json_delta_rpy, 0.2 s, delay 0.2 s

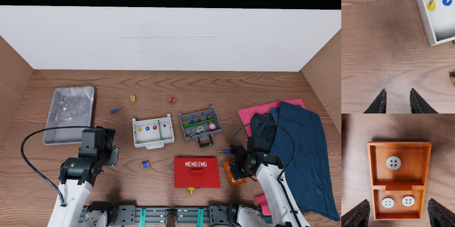R 176 -283 63, 8 0 -100, 28 -96 2, 53. L 231 249 168, 45 3 -89, -12 -99 -10, 21. Camera 41 18 876, 45 -1 -89, 0 -100 1

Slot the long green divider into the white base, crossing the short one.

{"right": {"position": {"x": 18.3, "y": 11.4, "z": 4.4}, "rotation": {"roll": 1.7, "pitch": -1.4, "yaw": 8.1}, "grip": 0.60}, "left": {"position": {"x": -0.5, "y": -21.4, "z": -2.7}, "rotation": {"roll": -3.5, "pitch": -4.3, "yaw": -5.4}}}
